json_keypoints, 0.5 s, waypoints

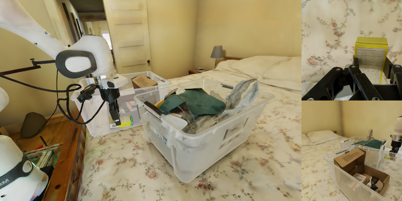R 369 104 109, 4 -5 -100, 5 100 -5, 42. Camera 394 -385 431, 24 86 -45, 95 -31 -8
{"arm": {"points": [363.8, 110.2, 229.2, 367.1, 72.9, 111.0, 370.4, 134.6, 107.9]}}

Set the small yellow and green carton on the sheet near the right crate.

{"arm": {"points": [375.6, 112.5, 141.6, 377.3, 93.6, 22.7, 379.5, 114.9, 21.3]}}
